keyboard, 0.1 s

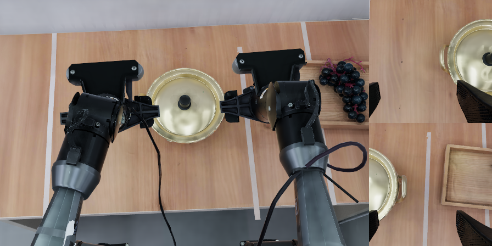R 139 741 308, -4 93 37, 100 1 8, 92. L -127 736 288, -3 93 38, 100 0 9, 91. Camera 904, 0 94 34, 100 0 0

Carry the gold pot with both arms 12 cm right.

esc
